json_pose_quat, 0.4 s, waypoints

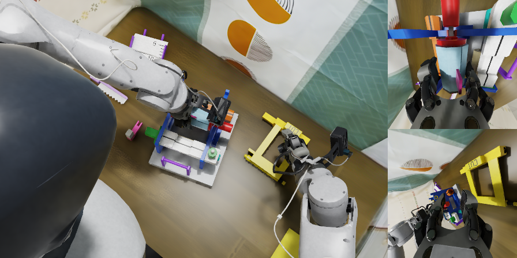R 511 -231 151, 58 58 -58, -28 -52 -81, 36. L 441 15 112, 25 -21 -95, -96 -20 -21, 62. Camera 113 -203 1105, 28 19 -94, 55 -83 0
{"right": {"position": [0.511, -0.231, 0.151], "rotation": [0.409, -0.846, 0.269, -0.212], "gripper": 0.036}, "left": {"position": [0.441, 0.015, 0.112], "rotation": [0.001, 0.758, -0.631, 0.165], "gripper": 0.062}}

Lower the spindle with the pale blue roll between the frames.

{"right": {"gripper": 0.037}, "left": {"position": [0.441, 0.016, 0.106], "rotation": [0.001, 0.759, -0.630, 0.165], "gripper": 0.021}}
